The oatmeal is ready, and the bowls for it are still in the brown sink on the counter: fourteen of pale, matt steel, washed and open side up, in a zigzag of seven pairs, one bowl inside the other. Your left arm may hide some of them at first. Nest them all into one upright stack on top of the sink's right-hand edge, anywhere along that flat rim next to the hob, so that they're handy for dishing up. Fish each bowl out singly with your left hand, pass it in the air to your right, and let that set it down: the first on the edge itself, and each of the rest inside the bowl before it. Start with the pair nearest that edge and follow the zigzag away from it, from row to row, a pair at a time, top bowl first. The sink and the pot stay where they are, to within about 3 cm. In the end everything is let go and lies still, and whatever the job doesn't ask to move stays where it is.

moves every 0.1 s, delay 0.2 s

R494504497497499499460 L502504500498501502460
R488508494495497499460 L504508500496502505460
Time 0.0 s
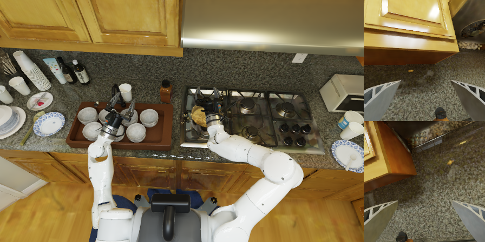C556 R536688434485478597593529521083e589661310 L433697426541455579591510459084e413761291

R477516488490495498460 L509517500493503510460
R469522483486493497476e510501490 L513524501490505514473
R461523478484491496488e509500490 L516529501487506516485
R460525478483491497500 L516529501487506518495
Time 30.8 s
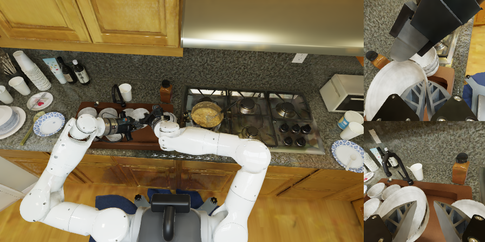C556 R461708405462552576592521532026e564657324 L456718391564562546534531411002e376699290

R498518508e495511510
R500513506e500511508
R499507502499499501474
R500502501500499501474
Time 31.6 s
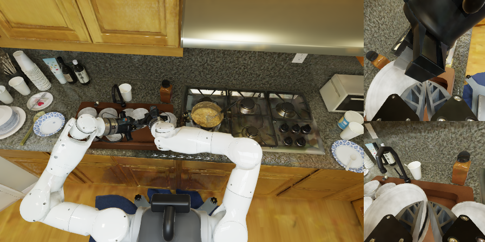C556 R460714408464552577593518531004e561660327 L456718391564562546534531411002e376699290

L500500500499500500524
L499499500500500500524
L496492498500500500517
L493485496
R507501503 L483474494
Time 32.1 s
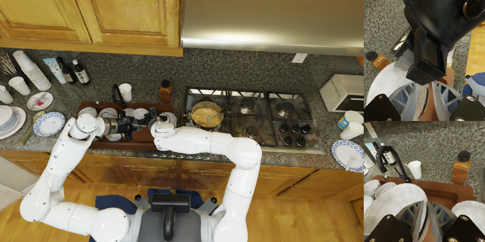C556 R460714408464553577593518531004e561660327 L456716390564562545533531411023e376698290

R514502505500500502497 L475467493500499500500
R529504510499500504497 L465488506500496500500
R539506512498500504497 L459514518500494500500
R549508516498501505497 L465537526498493501500
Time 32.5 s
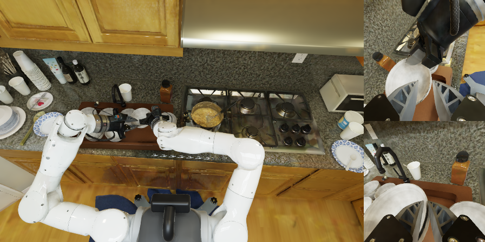C556 R464715409461552576592521533004e567662326 L447707390563562547534532412023e376698289

R552509517498501506497 L474546531498493501500
R551509516498501506497 L482550533498495501500
R546508514498501505497 L484551533498495500500
R533506510498501503497 L484551533498494500500
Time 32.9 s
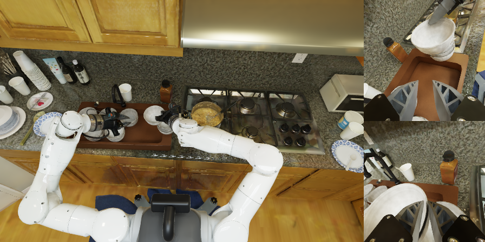C556 R484717416458550575590529532004e582667321 L436723402558563552542532415023e376699289

R523504507499501502497 L484552533497494501500
R511502503 L486548531498495501500
R505502502 L487545529498496501500
L489535521498497501500e507514516
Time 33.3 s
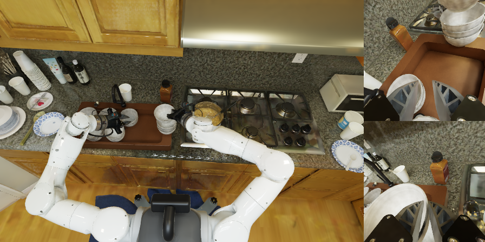C556 R494719419457550575590532530004e589670317 L430741416553564556548532418023e378703295

L492525514499497500500e505513511
L497510507
L499504502
hold
